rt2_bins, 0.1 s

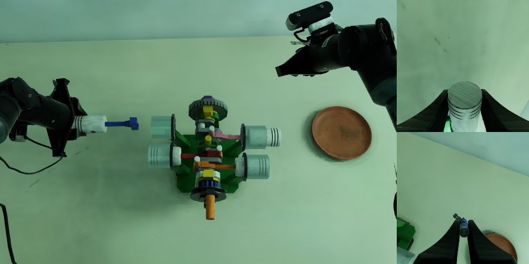R 487 -203 225, 50 16 -85, 36 -93 3, 10. L 404 281 119, 26 -24 -93, 96 0 27, 40. Camera 18 12 855, 44 0 -90, -2 -100 -1

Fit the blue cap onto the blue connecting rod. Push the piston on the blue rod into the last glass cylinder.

0 121 135 133 128 127 132 255 127 126 128 128 128 127 255
